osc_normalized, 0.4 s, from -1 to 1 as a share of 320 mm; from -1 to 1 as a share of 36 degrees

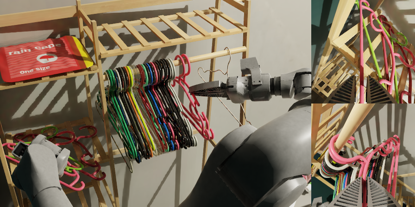R 562 -154 192, 79 56 -25, 18 -61 -77, 8. L 662 322 10, 62 -17 -77, 33 -83 45, 23. Camera -220 573 824, 68 -50 -54, -59 -81 0

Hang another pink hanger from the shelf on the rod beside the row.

[0.002, -0.003, 0.000, 0.000, 0.000, -0.008, 1.00, -0.002, 0.000, -0.001, 0.001, -0.002, 0.001, 0.62]
